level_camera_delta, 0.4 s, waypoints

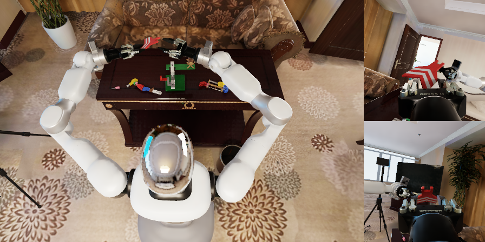R -91 679 817, -94 -7 32, 33 -15 93, 53. L -190 714 831, 97 -7 24, 21 -30 -93, 48. Camera 1054, 1 87 49, 100 -1 0

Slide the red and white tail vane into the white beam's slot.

R486501505501500501499 L500500500500500500457
